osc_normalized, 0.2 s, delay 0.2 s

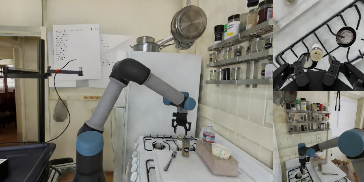R 601 252 130, 0 0 -100, -71 71 0, 64. Camera 71 -606 495, 21 97 -8, 98 -21 5

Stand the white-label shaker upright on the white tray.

[0.005, 0.002, -0.072, 0.000, 0.000, 0.000, -0.37]
